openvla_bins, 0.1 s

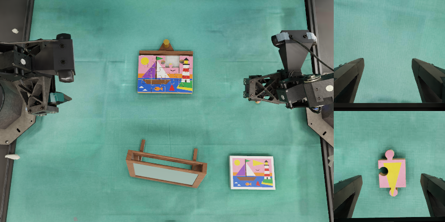R 251 -64 633, -7 -15 99, 100 -3 7, 64. L -235 -57 574, 29 15 95, 15 97 -20, 51. Camera 664, 0 -19 -98

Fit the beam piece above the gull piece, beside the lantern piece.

128 128 128 128 128 128 254 128 128 128 128 128 128 202
